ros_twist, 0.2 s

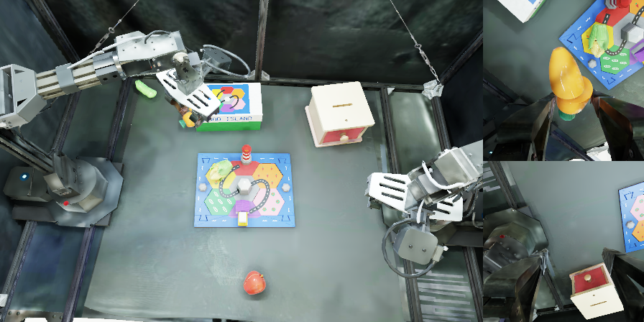R -81 -267 281, 0 0 -100, 25 97 0, 59. L 121 152 246, 0 0 -100, -62 -78 0, 37. Camera -271 19 890, 41 1 -91, 5 -100 1

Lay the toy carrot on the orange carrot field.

right_twist: {linear: {x: 0.000, y: 0.000, z: 0.000}, angular: {x: 0.00, y: 0.00, z: -0.01}}
right_gripper: {position: 0.060}
left_twist: {linear: {x: -0.035, y: -0.139, z: -0.001}, angular: {x: -0.02, y: -0.01, z: -0.46}}
left_gripper: {position: 0.034}
